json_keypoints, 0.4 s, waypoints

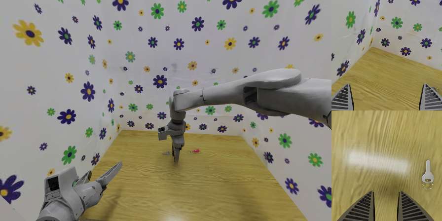R 380 -28 54, 0 0 -100, 99 15 0, 42. L 209 266 169, 92 2 -38, 13 -95 28, 119. Base. Camera -122 22 594, 90 1 -44, 1 -100 1
{"right": {"points": [379.8, -28.3, 173.5, 349.1, -33.0, 53.5, 410.5, -23.6, 53.5]}, "left": {"points": [98.3, 264.2, 215.4, 218.3, 199.9, 188.8, 200.0, 332.5, 150.1]}, "base": [0.0, 0.0, 0.000]}

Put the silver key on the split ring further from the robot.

{"right": {"points": [379.7, -28.2, 173.5, 348.8, -32.8, 53.5, 410.3, -23.4, 53.5]}, "left": {"points": [98.4, 264.2, 215.5, 218.4, 200.0, 188.9, 200.0, 332.4, 150.2]}, "base": [18.6, 4.8, 0.003]}
